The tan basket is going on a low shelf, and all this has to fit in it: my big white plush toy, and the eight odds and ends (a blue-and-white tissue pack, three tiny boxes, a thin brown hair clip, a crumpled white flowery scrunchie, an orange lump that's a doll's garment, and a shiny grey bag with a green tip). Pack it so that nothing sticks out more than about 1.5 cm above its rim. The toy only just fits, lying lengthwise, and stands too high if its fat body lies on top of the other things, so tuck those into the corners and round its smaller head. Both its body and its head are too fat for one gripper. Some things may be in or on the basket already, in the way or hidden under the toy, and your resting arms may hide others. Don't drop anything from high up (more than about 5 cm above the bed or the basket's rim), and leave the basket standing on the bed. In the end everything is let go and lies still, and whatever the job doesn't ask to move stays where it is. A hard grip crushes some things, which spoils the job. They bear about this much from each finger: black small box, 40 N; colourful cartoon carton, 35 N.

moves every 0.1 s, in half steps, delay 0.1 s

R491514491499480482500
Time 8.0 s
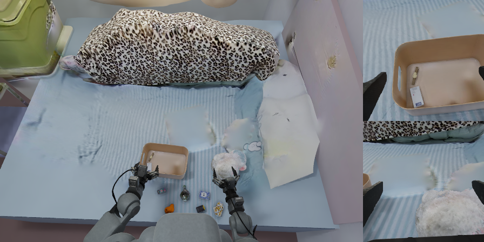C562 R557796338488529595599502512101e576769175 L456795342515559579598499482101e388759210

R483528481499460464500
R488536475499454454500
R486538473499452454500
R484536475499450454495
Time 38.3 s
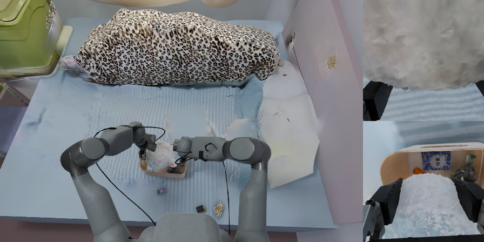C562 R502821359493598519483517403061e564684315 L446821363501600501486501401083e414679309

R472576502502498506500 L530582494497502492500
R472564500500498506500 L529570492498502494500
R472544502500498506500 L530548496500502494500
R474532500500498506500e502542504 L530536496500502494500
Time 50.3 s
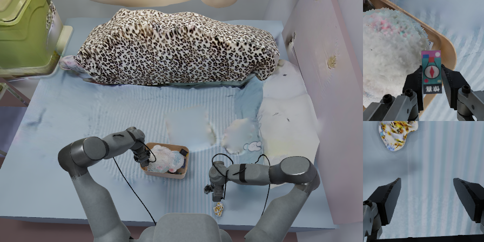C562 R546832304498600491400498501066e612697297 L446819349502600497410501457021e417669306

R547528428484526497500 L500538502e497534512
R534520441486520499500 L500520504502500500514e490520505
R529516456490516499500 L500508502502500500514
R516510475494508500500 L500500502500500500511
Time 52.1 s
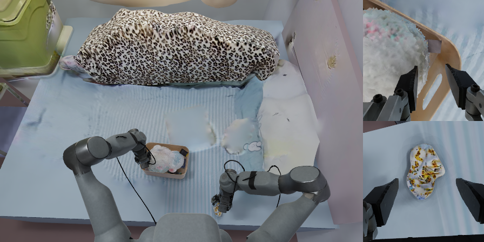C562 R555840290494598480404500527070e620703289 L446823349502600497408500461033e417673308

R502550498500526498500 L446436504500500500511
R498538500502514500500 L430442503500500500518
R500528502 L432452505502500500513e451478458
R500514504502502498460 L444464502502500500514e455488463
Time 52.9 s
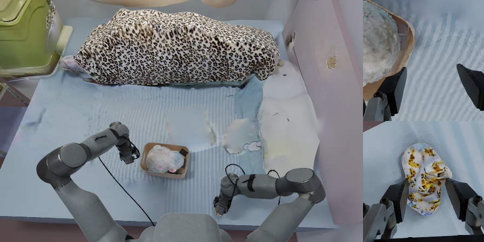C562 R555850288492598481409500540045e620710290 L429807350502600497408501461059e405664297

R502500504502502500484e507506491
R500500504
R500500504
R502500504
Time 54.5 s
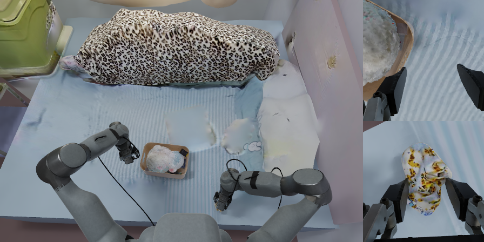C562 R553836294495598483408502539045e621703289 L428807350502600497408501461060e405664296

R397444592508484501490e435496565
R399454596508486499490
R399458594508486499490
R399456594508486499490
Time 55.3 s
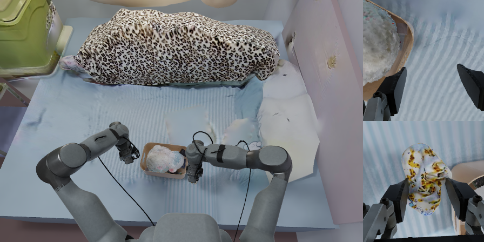C562 R515817330499600493402501521045e590700311 L428807350502600497408501461060e405664296

R415488573504488500490
R433512565504490500490
R462542535502492500490
R483556515
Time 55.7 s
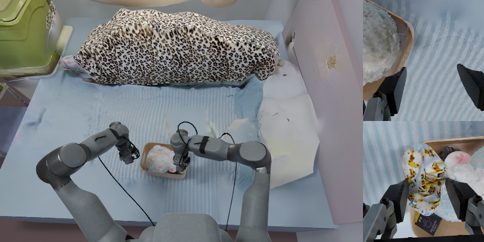C562 R499816344500600497401500515045e574703316 L428807350502600497408501461060e405664296

R498552498e492548501
R500540494e498544498
R496518494498498500514
R500506496500498500514
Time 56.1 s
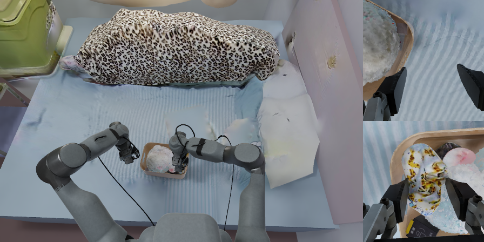C562 R499825345500600498401501514046e572710317 L428807350502600497408501461060e405664296

R498498498500496500511
R496498494
R498498496
R498498496
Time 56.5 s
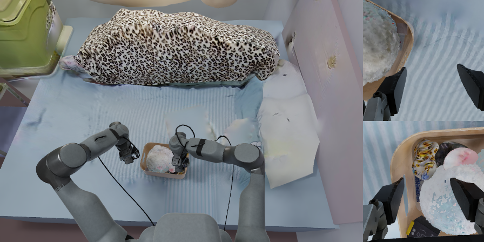C562 R499825346501600498401501514057e572710316 L428807350502600497408501461060e405664296

R498498496
hold
hold
hold
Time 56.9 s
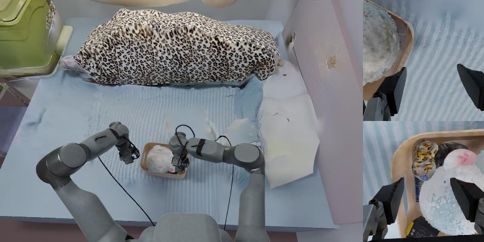C562 R499825345501600498401501513057e572710316 L428807350502600497408501461060e405664296

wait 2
R502478502
R504456502502500498500
R526432502
R546420499
R566434497502502500507
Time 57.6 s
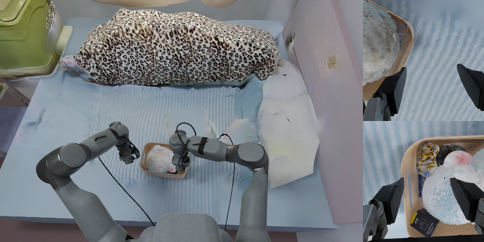C562 R501816344501600497401502511057e576705316 L428807350502600497408501461060e405664296

R570450493502502500507
R561468487500500500505
R551474490
R529488492
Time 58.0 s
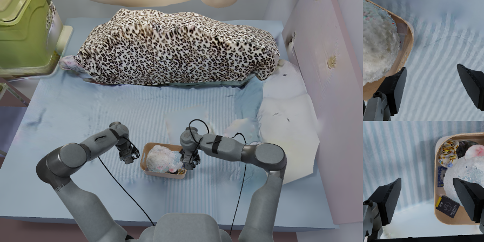C562 R513806343501600499401501512064e588698312 L428807350502600497408501461060e405664296

R514496497e504486498
R504502498e494490500
R504502502
hold
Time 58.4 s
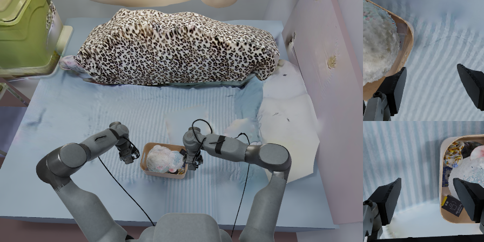C562 R516805342501600498401501512064e590695311 L428807350502600497408501461060e406664297

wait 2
L523502506500500500496
L545506513
L576508518500500500489
L588508524500500500490
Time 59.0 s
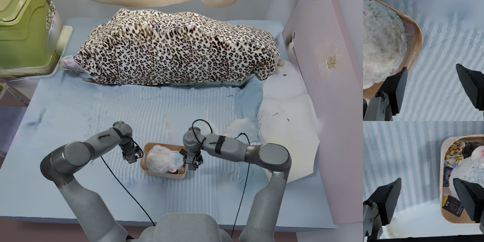C562 R516805342501600498401501512064e590695311 L434807351502600497408501460056e409665299

L602510526500502500485e547522539
L606510528500502500489e549528540
L602518524500502498490
L588524524500502500494
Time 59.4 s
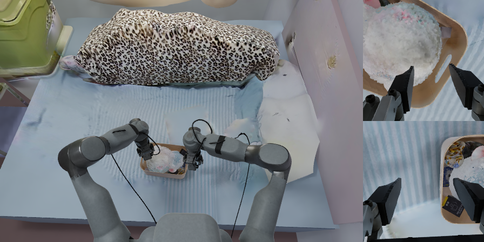C562 R516805342501600498401501512064e590695311 L451809355502600497408500460042e417668306

L555538516
L537546509e516546525
L516544505e499544516
L512536499
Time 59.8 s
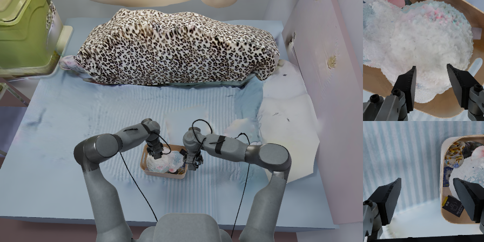C562 R516805342501600498401501512064e590695311 L464816359501600498408500461036e425675312

L504518502
L502506502
L504500502
hold
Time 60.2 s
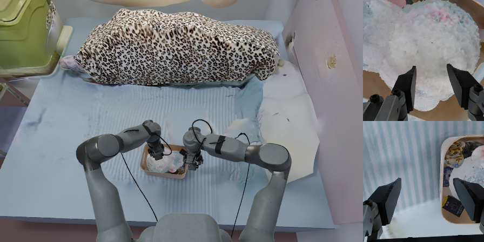C562 R516805342501600498401501512064e590695311 L465820359502600497408500461036e425678313

hold
hold
hold
L500508500
L500514500
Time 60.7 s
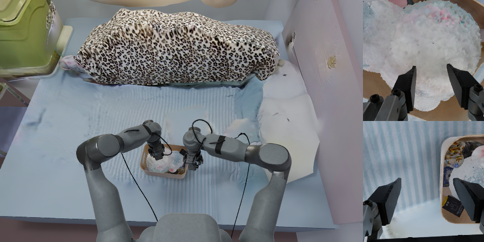C562 R516805342501600498401501512064e590695311 L465820359502600497408501461036e426678313

L500512500
L500514500
L498516500e490518503
L498516500e488520501
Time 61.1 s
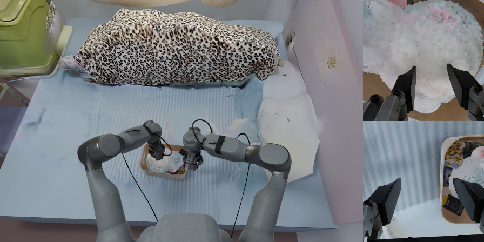C562 R516805342501600498401501512064e590695311 L465821359502600497408500461036e426680314

L500500500
L500500500
hold
L500504498
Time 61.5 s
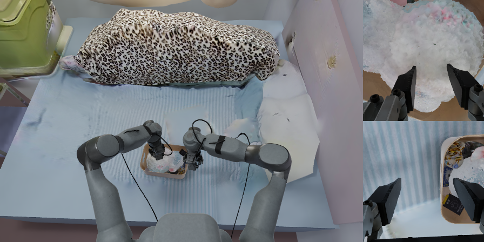C562 R516805342501600498401501512064e590695311 L465821360502600498408500461036e424680314

L500504498
L498484498
L498462498
L475442494500500500504
L455432491
L423448486500500500515
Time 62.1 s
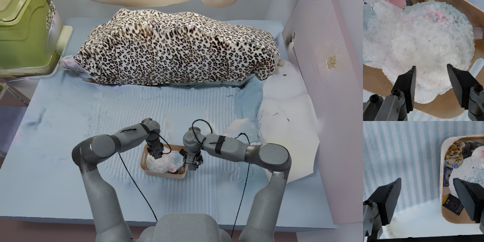C562 R516805342501600498401501512064e590695311 L463814359502600497408501461038e421676311

L406468481500500500514e420484454
L410484479500500500518e424496455
L426488479500500500512
L445488484500500500508
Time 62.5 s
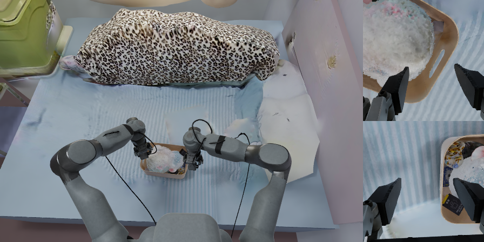C562 R516805342501600498401501512064e590695311 L445808356501600498408500461056e408672303

L451490488
L475494494
L492498497e487504493
Le492506497
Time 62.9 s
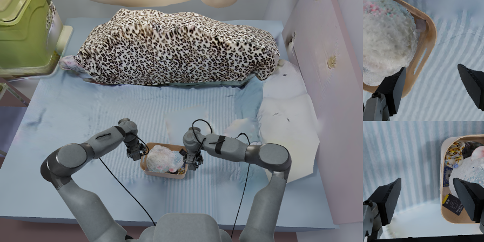C562 R516805342501600498401501512064e590695311 L438806354501600498408500461061e403671299

hold
hold
hold
hold
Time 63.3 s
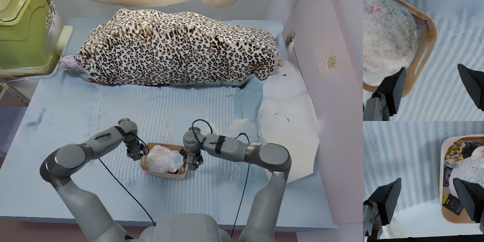C562 R516805342501600498401501512064e590695311 L438806354501600498408500461061e402672298

hold
hold
hold
hold
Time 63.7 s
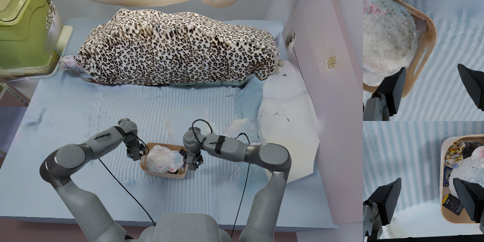C562 R516805342501600498401501512064e590695311 L438806354501600498408500461061e402672298

hold
hold
hold
hold
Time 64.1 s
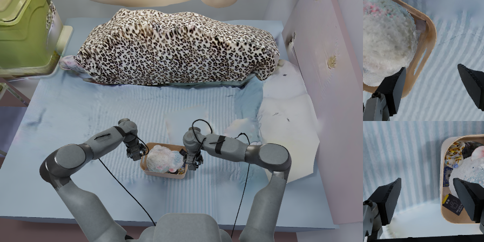C562 R516805342501600498401501512064e590695311 L438806354501600498408500461061e402672298

hold
hold
hold
hold
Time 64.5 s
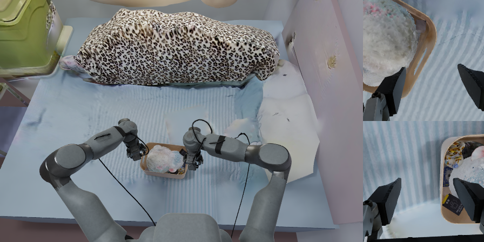C562 R516805342501600498401501512064e590695311 L438806354501600498408500461061e402672298

done
